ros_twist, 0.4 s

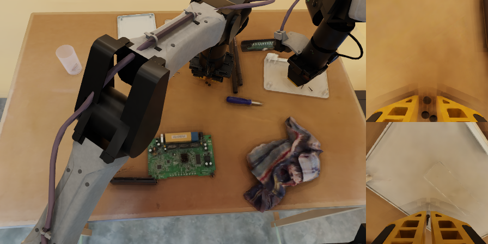R 417 -271 27, 0 1 -100, 56 -83 0, 3. L 447 -47 13, 20 -6 -98, -30 -95 0, 16. Camera 43 53 562, 44 -4 -90, -5 -100 2

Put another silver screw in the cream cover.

right_twist: {linear: {x: 0.000, y: 0.000, z: 0.000}, angular: {x: 0.00, y: 0.00, z: 0.00}}
right_gripper: {position: 0.017}
left_twist: {linear: {x: 0.002, y: -0.001, z: 0.006}, angular: {x: 0.00, y: -0.01, z: 0.00}}
left_gripper: {position: 0.001}
